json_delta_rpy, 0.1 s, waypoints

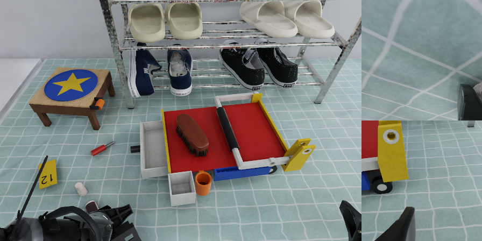R 170 -301 129, 93 -2 -38, -3 -100 -2, 100. L 195 230 17, 44 27 -86, -52 85 0, 24. Camera 6 48 538, 69 0 -72, -1 -100 -1

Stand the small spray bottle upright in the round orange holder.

{"left": {"position": {"x": -5.0, "y": 3.1, "z": -3.5}, "rotation": {"roll": -0.4, "pitch": 0.8, "yaw": -0.2}, "grip": 0.00}}
